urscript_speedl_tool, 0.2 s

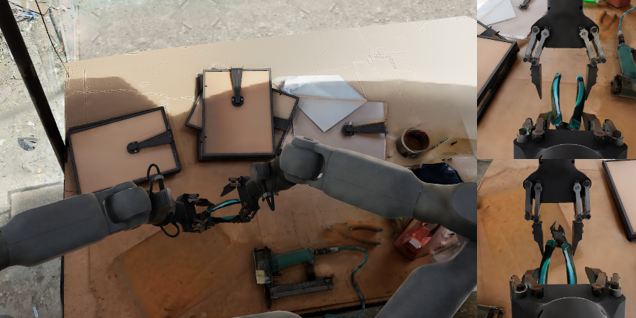R -32 1119 309, -55 82 -14, -26 -1 97, 75. L -66 1120 294, 62 77 17, 27 -1 -96, 51. Camera 1207, 0 93 37, 100 0 0

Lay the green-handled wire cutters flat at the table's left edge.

speedl(in_tool([-0.003, 0.003, -0.001, 0.00, 0.02, 0.00]), a=5) # right
rq_move(37) # right
speedl(in_tool([0.000, 0.000, 0.000, 0.00, 0.00, 0.00]), a=5) # left
rq_move(187) # left
